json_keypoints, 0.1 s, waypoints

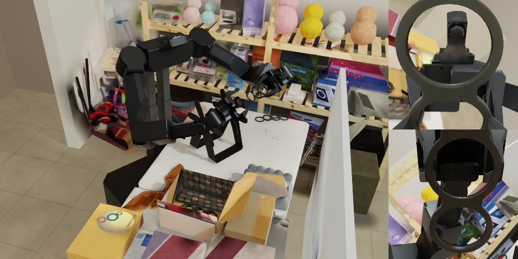R 592 68 428, -1 98 21, 71 15 -68, 83. L 631 114 467, 1 -98 -20, -70 -15 69, 50. Base. Camera 1571 -960 1233, -65 51 -56, 61 79 0
{"right": {"points": [593.7, -49.8, 403.3, 555.5, 59.7, 463.4, 629.1, 75.5, 392.7]}, "left": {"points": [629.7, 231.1, 491.8, 606.6, 108.3, 491.5, 655.7, 119.0, 442.9]}, "base": [0.0, 0.0, 0.000]}

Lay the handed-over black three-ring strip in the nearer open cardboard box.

{"right": {"points": [595.3, -29.3, 403.1, 556.7, 79.4, 464.9, 630.7, 96.3, 393.4]}, "left": {"points": [630.3, 227.0, 490.9, 610.2, 105.1, 486.7, 651.8, 114.2, 445.2]}, "base": [-0.1, 0.0, 0.001]}
